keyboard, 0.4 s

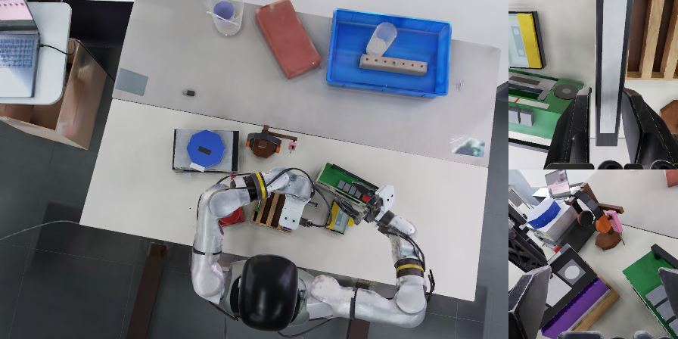R 242 1150 129, -73 30 61, 67 49 56, 78. L 117 1179 118, 10 99 -4, -94 10 32, 18. Camera 1333, 0 99 16, 100 0 0

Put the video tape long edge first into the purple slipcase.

L> a9 r1 s1 k4 q1 l3 x13
